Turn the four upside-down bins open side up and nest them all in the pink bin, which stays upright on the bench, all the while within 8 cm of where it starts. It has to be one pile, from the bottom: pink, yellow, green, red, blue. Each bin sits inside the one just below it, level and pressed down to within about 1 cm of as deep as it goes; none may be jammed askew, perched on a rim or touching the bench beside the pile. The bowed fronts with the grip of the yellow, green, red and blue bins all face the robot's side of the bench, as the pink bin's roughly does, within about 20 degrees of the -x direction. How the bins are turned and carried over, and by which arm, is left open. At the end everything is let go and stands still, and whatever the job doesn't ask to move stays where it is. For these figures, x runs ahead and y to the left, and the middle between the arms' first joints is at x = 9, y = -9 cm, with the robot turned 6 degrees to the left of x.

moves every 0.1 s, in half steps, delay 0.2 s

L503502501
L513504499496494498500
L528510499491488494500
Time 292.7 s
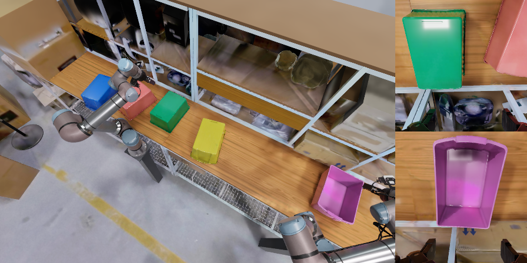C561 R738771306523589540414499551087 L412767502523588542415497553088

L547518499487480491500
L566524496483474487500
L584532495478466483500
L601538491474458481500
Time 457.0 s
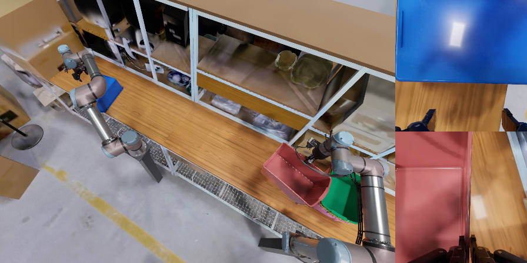C561 R669779350493600501576505565008 L244824565500600500466500406088

R750496414509594504491
R694496425507574503491
R698498406508580502491
R697500388508584502491
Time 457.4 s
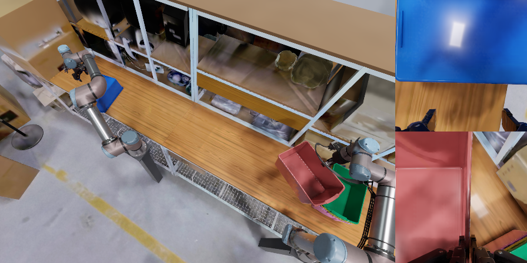C561 R697779342493600507593505535008 L244824565500600500466500406088

R707500363511594503491
R708502343511600503491
R657502373508578502491
R643504367508576502491
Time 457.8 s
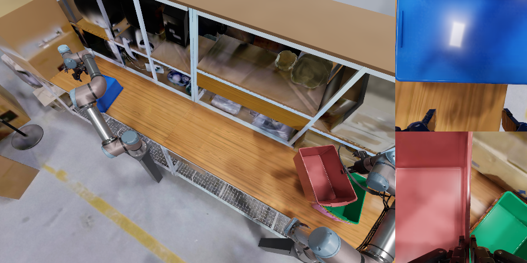C561 R721779328495599513600505501008 L244824565500600500466500406088

R626506366507572500491
R619506362509572499491
R605506366507570500491
R585506383506560499491
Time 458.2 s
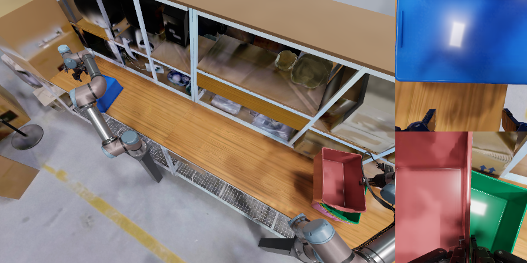C561 R736779314499599516596506473008 L244824565500600500466500406088

R560504411504546500491
R538504441503530498491
R521502466502516499491
R511502484502508499491
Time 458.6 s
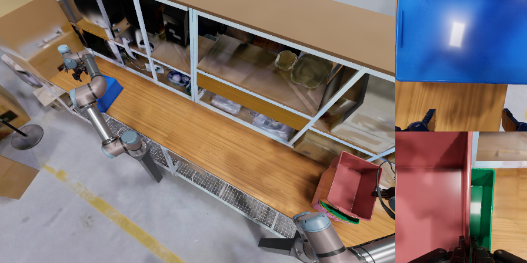C561 R747780300503598519586507449008 L244824565500600500466500406088

R506500491
R503500498
hold
hold
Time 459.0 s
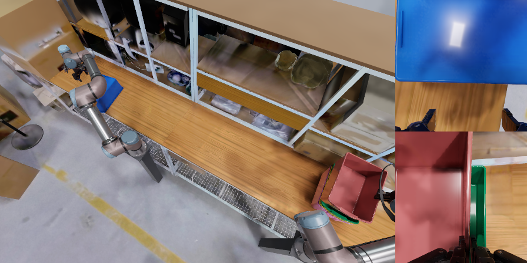C561 R749780297505598519583507445008 L244824565500600500466500406088

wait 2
R512504500501500502491
R521510499502500503491
R532514499503500505491
R538516497504500507491
R543518497504500507491
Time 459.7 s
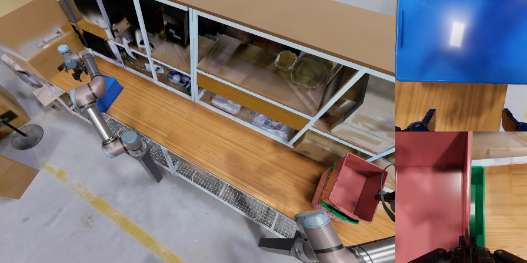C561 R750780297504598520583508445008 L244824565500600500466500406088

R538516497504500507491
R539516499504500507491
R541516498504500507491
R541516498504500507491
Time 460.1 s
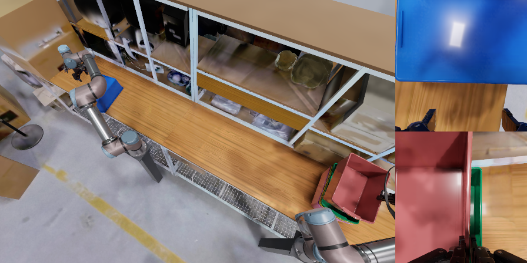C561 R755783296501598522583511445008 L244824565500600500466500406088

R544518498504500507491
R546518497504500507491
R539516499504500507491
R532522494
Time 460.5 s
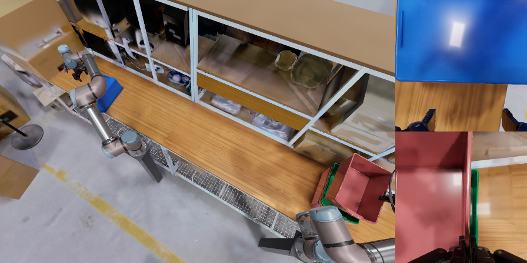C561 R760785296498597524582515445008 L244824565500600500466500406088

R524528492
R520536490
R514540489
R506542487
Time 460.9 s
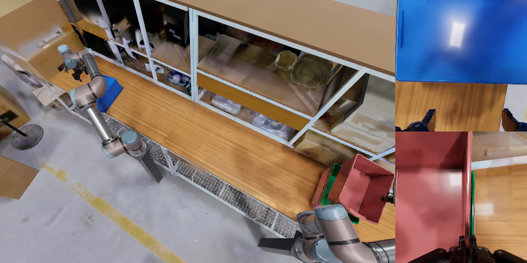C561 R764788295497597525582517445008 L244824565500600500466500406088

R500544486497500499491
R493544485
R491540486494500499491
R494540494493500500491
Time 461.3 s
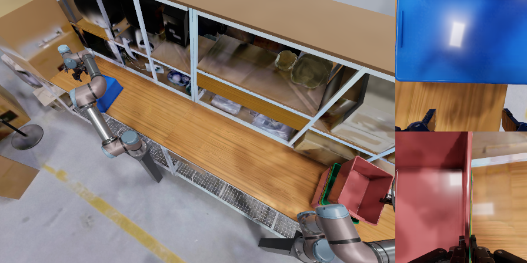C561 R765793294496597525582517445008 L244824565500600500466500406088

R496542500490500499491
R498544508488500500491
R499546513488500500491
R500548514487498501491
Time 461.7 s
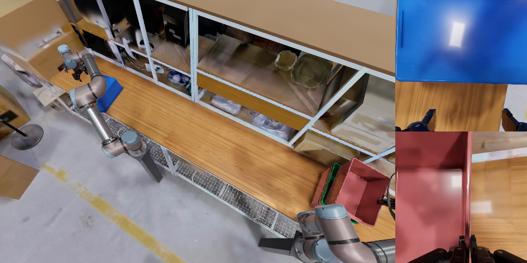C561 R764797293497597522582515445008 L244824565500600500466500406088

R501548516487498501491
R501548516487498501491
R501542516488500500491
R500544514489500502491
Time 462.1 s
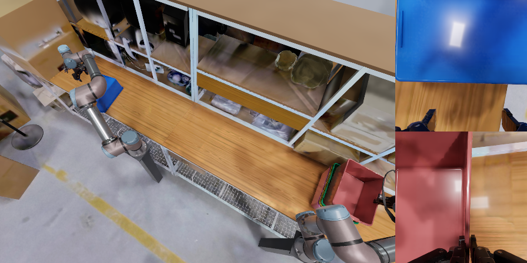C561 R764803295497598517582513444008 L244824565500600500466500406088

R500544512491500501491
R500546512492500503491
R502548511492500503491
R502548511492500503491
